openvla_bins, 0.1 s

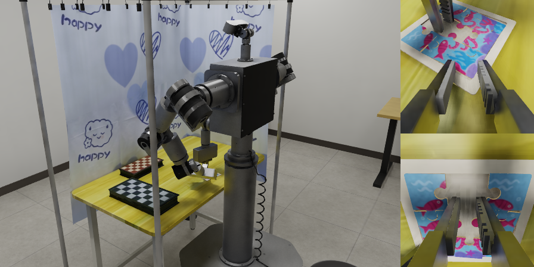R 29 214 2000, 0 94 33, 75 -22 62, 14. L 35 238 1924, 23 31 92, 96 10 -27, 20. Camera 901, 0 -94 -34

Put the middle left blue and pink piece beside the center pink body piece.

128 126 127 128 128 128 41 128 128 128 128 128 128 65
